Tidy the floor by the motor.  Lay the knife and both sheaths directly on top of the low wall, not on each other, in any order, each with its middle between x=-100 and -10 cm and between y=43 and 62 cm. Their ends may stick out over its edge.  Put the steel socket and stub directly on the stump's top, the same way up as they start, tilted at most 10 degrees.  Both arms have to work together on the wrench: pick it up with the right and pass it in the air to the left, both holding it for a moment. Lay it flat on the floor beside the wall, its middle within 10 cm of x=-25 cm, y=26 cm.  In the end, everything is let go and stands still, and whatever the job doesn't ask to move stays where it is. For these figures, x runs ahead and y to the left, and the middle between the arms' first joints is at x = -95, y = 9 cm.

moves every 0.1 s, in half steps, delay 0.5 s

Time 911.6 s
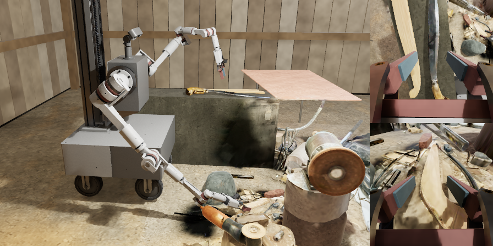C520 R588777649573553542550500413063e457685624 L566622804526596500473507404059e489550871

R500500500500500500460
R500502500500500500465
R500500500500500500465
R500500500500500500465
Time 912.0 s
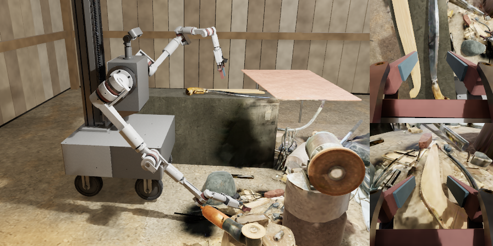C520 R588777649573553542550500413052e457685624 L566622804526596500473507404059e489550870

hold
hold
hold
hold
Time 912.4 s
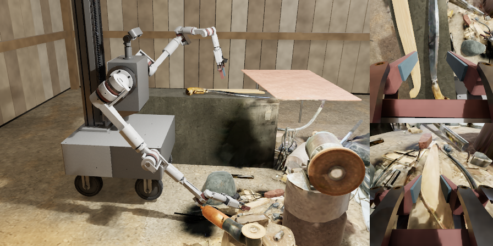C520 R588777649573553542550500413036e457685624 L566622804526596500473507404059e489550870

R497472500
R494442500
R485414503
R479392506
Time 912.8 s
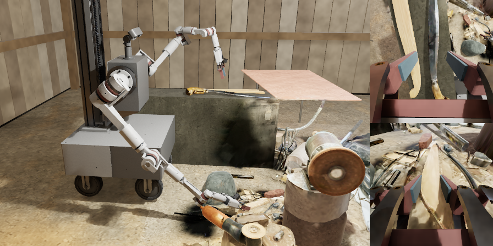C520 R588777649573553542550500413036e454686623 L566622804526596500473507404059e489550870

R467390519498494499490
R462386528498488499490
R457392537497486500490
R457390544498486499490
R454390547500486497490
